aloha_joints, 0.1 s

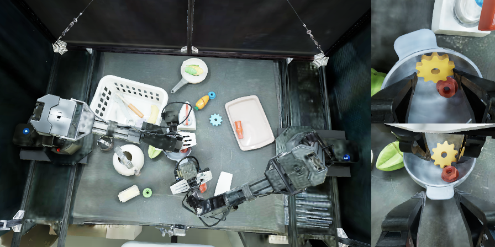R joints 30 34 3 -58 73 126, -74 -2 51, 74 34 -59, 41 -91 -1, 39. L joints -4 25 8 16 54 -115, 9 23 23, 23 -9 -97, 16 -98 12, 51. Camera -164 -11 962, 26 1 -97, 5 -100 0
[-0.071, 0.430, 0.146, 0.285, 0.943, -2.001, 0.85, 0.518, 0.593, 0.052, -1.005, 1.270, 2.195, 0.65]

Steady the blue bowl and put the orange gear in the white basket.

[-0.073, 0.425, 0.145, 0.284, 0.948, -2.000, 0.70, 0.518, 0.593, 0.052, -1.005, 1.270, 2.195, 0.54]
